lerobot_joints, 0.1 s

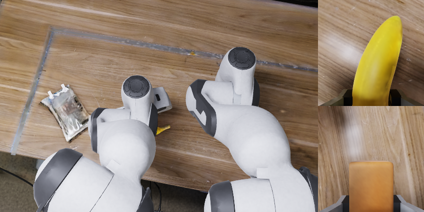R joints 19 31 -8 -114 7 145 -29, 595 -133 100, 0 0 -100, 99 -17 0, 38. L joints -46 31 26 -132 -35 156 25, 492 117 47, 0 0 -100, 48 -87 0, 36. Camera 155 -5 1285, 30 5 -95, 18 -98 0
{"right_j1.pos": 19.0, "right_j2.pos": 31.1, "right_j3.pos": -7.9, "right_j4.pos": -114.5, "right_j5.pos": 7.0, "right_j6.pos": 145.2, "right_j7.pos": -28.7, "right_grip.pos": 49, "left_j1.pos": -45.6, "left_j2.pos": 31.5, "left_j3.pos": 26.1, "left_j4.pos": -131.6, "left_j5.pos": -34.7, "left_j6.pos": 156.4, "left_j7.pos": 25.4, "left_grip.pos": 46}

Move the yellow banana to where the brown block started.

{"right_j1.pos": 19.0, "right_j2.pos": 31.1, "right_j3.pos": -7.9, "right_j4.pos": -114.5, "right_j5.pos": 7.0, "right_j6.pos": 145.2, "right_j7.pos": -28.7, "right_grip.pos": 0, "left_j1.pos": -49.1, "left_j2.pos": 27.3, "left_j3.pos": 26.9, "left_j4.pos": -139.1, "left_j5.pos": -36.8, "left_j6.pos": 159.9, "left_j7.pos": 21.2, "left_grip.pos": 0}
